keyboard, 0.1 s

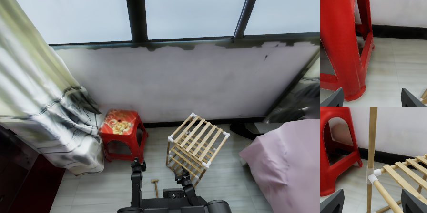R 125 1140 417, -34 10 93, 94 -4 35, 62. L -178 1145 491, -1 39 92, 100 -7 4, 61. Camera 1528, -1 73 69, 100 1 0

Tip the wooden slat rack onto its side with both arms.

R> d2 r4 s2 i1 l3 L> d16 f4 s2 l4
